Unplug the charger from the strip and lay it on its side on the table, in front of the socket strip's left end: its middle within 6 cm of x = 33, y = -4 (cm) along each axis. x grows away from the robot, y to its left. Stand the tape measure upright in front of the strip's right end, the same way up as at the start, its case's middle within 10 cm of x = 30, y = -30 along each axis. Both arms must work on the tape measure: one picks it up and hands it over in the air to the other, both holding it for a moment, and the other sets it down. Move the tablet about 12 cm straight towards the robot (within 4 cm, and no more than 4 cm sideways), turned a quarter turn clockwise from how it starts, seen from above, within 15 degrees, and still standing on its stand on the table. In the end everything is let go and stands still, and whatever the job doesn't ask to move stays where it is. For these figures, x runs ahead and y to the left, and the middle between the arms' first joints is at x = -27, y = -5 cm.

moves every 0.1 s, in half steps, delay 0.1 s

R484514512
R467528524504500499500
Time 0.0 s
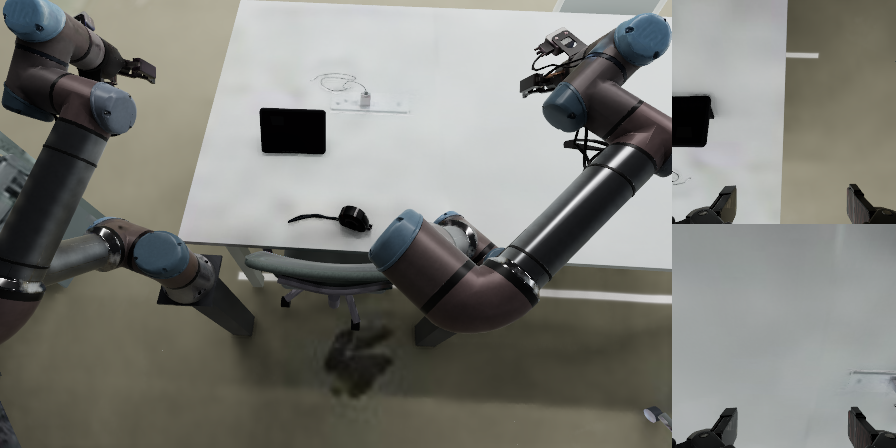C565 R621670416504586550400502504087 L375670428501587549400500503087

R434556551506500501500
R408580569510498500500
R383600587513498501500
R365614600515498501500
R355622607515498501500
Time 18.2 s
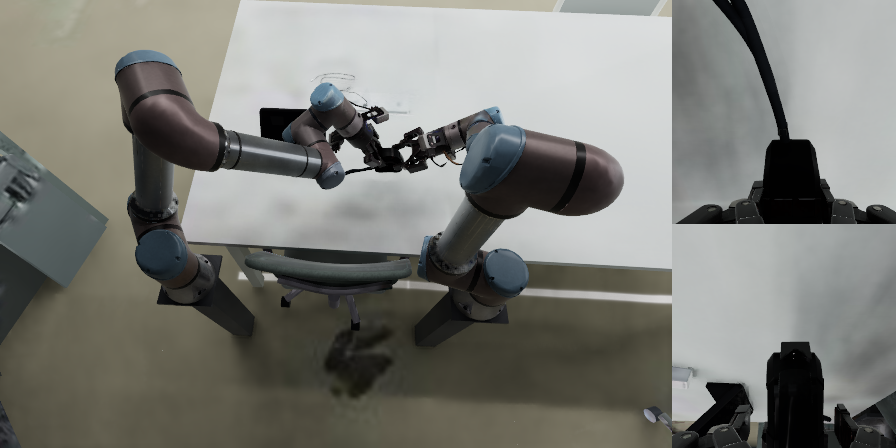C565 R542745423418557501498500400050 L535745423557582498502501600045

R498500499500500500460
R500500500500500500460
R500500500500500500460
R500500500500500500460
hold
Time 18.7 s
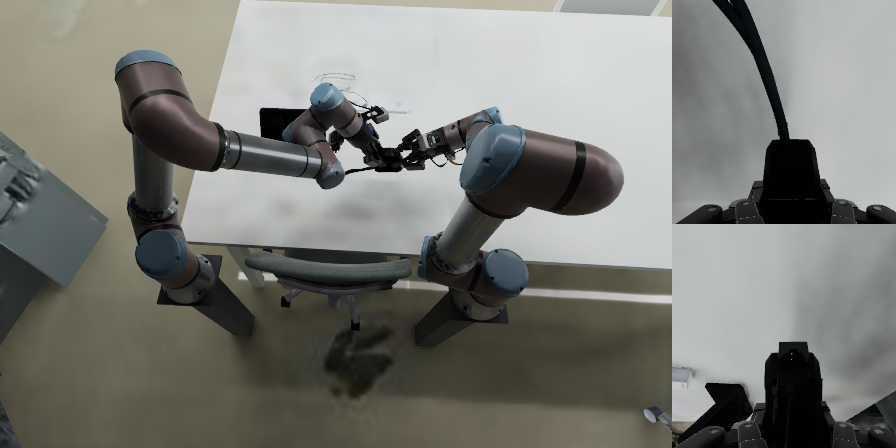C565 R542745423418557501498500400044 L535745423557582498502501600045

hold
L500500500500500498528
L500500500500500498528
L488480501500500498528
L475462500500500500528
R513500521 L450434506498500500527
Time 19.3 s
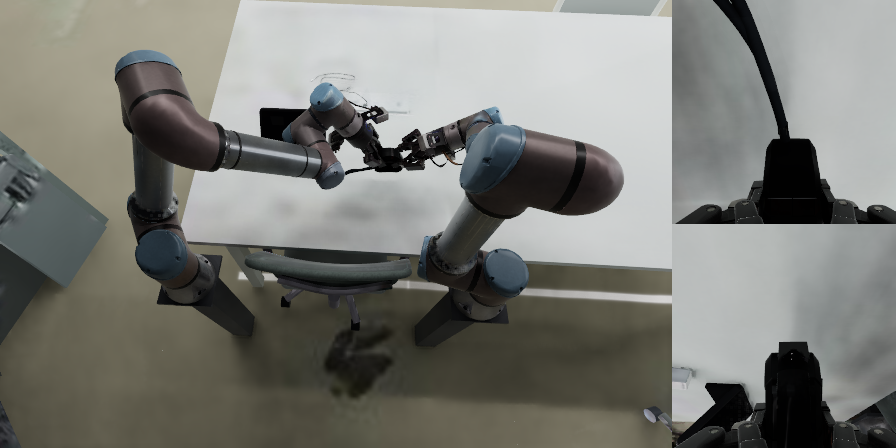C565 R542746423418557501498499400044 L535744423558582498502501600062

R529502543 L425414512497500503511
R555504586 L398414539489502505500
R578506621 L375418563479504507500
R596508654 L357432590470504511500
R609510673 L347442610462506513500
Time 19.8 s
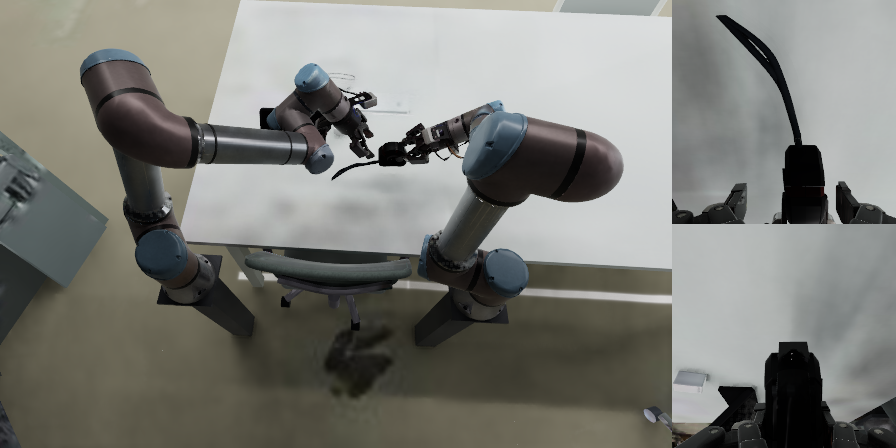C565 R548746433418557501498499400044 L521732428556583493503506600073

R616510684 L340454622458506514500
R619512690 L336462630456506515500
R602536661 L332480632454506515500
R585562632 L331492635452506515500
R558578587 L331510635453506517495
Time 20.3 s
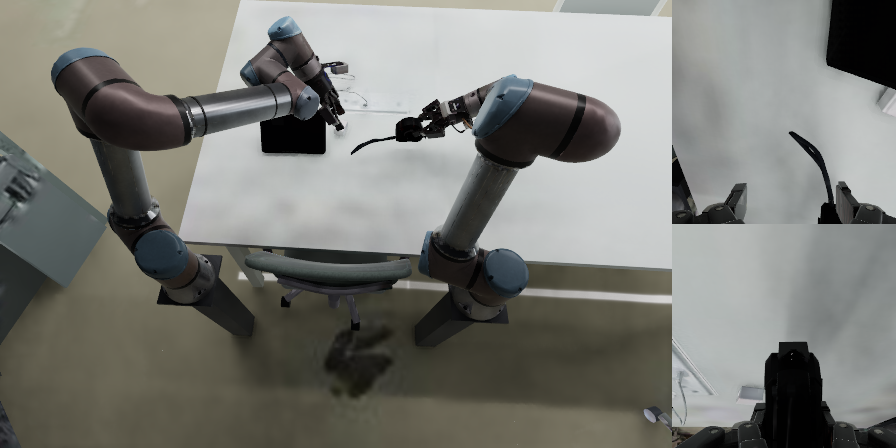C565 R564749459418557501498499400044 L498726447549583473506528596073

R535586553 L332524632453506517495
R521578528 L334540632455506519491
R511566514 L336552630455506519491
R506544507 L340558624457506518491
R505528505 L345562619459506518493
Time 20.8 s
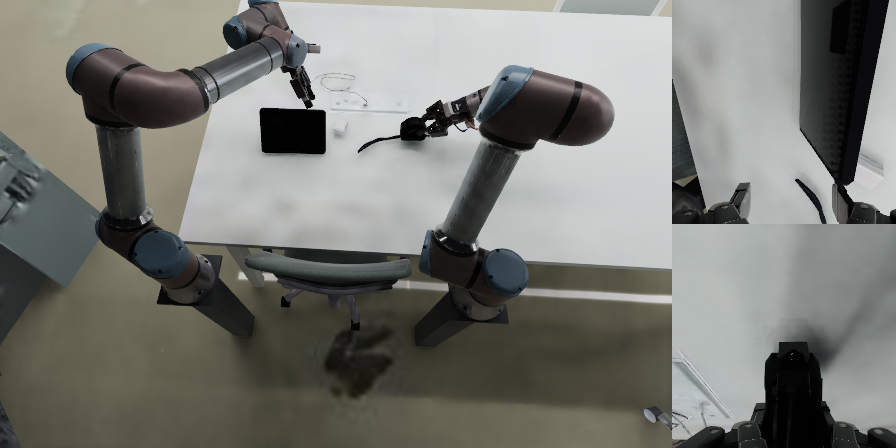C565 R568761466418557501498499400044 L474731467540579452505550587066

R502516501 L367556599465506517494
R502508501 L388548582470504513500
R502504500 L423534555480504509500
L450522532487502507500
L471514517493502504500
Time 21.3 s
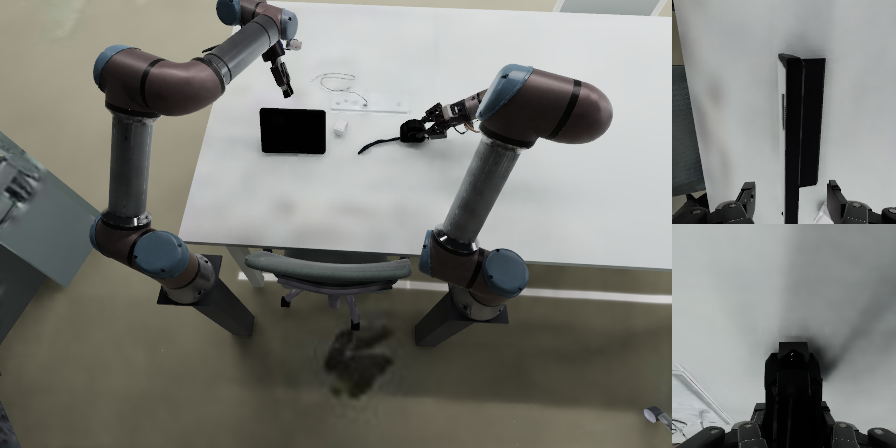C565 R568763466418557501498499400044 L457738480533573440503563578060

L483508508
L490506502
L494504501
L496504499
hold
